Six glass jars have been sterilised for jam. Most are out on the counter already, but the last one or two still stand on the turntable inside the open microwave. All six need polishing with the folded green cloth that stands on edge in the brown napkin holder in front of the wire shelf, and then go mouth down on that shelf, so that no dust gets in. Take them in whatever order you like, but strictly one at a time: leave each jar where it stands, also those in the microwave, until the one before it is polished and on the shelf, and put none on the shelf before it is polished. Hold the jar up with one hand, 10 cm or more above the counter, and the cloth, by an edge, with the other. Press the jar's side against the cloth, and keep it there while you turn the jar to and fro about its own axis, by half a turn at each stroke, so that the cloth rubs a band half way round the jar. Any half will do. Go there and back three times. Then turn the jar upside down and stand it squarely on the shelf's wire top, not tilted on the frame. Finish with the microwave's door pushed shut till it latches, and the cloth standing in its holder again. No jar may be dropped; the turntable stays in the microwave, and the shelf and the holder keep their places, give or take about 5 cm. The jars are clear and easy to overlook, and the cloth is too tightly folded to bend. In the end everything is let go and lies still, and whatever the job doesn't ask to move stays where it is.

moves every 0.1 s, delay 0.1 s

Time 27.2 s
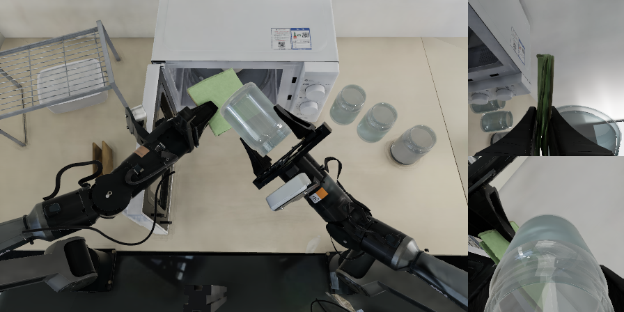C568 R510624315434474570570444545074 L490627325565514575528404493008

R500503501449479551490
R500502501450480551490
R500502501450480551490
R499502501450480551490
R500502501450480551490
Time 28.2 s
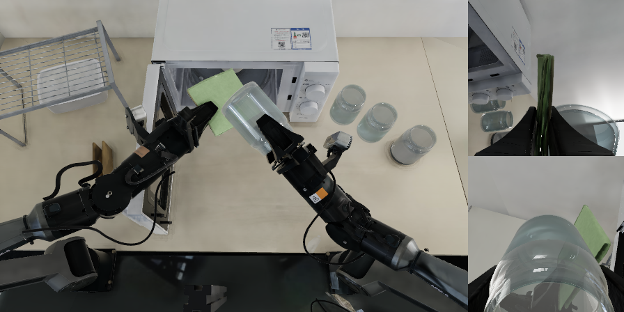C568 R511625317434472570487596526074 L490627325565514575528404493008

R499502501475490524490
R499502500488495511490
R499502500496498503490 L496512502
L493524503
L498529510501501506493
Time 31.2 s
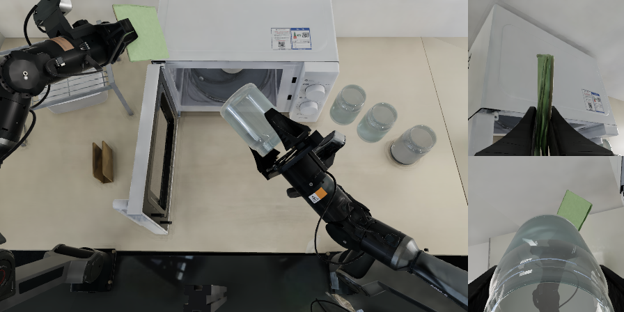C568 R511626317434473570460591496074 L452616358545549575580441491008

L466511487493497509493
L460512484491497511493
L470510487493498508493
L473517486492498508493
L471524485491497509493
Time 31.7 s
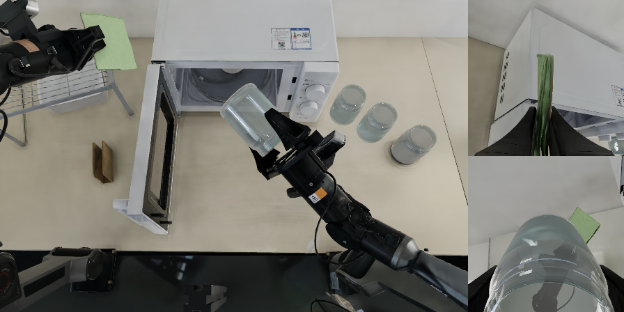C568 R511626317434473570460591496074 L439617353535559573587450499008

L468529482489497511493
L475526486490498508493
L478531486489499508493
L479538485488499508493
L477544482486499509493
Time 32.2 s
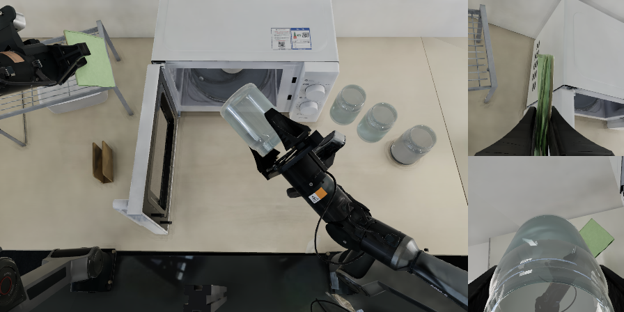C568 R511626317434473570460591496074 L428624348524569568592462506008

L483536485488499506493
L484536485488499506493
L484539484488499506493
L482545482486499507493
L486537485488500505493
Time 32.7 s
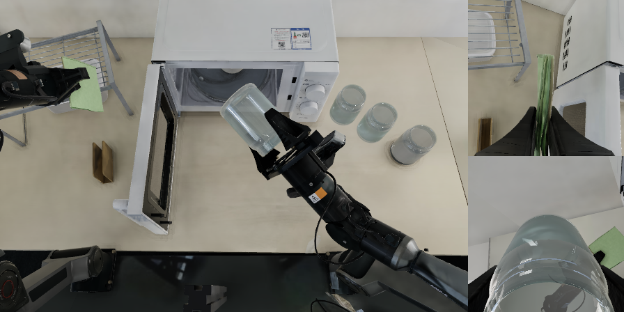C568 R511626317434473570460591496074 L421636343515579559596473512008

L487538485487500505493
L487541483486500506493
L485547481484500507493
L488538485487500505493
L489539485486500504493
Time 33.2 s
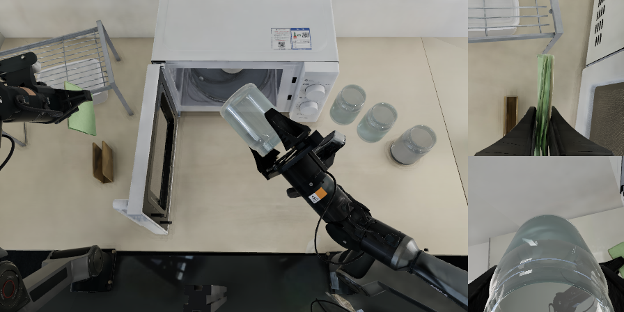C568 R511626317434473570460591496074 L415649338506588547598485515008

L489543484484500504493
L490541485484500504493
L491542486484500504493
L492542486483500504493
L493541487484500503493
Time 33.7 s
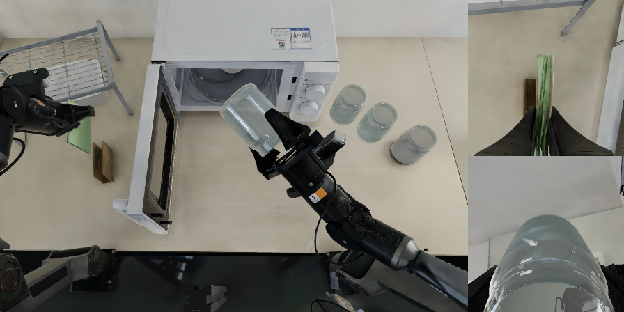C568 R511626317434473570460591496074 L411660334500594535598494517008

L496539488486500503493
L499536490490500501493
L501534493493500500493
L501532496495500499493
L502530496496500499493
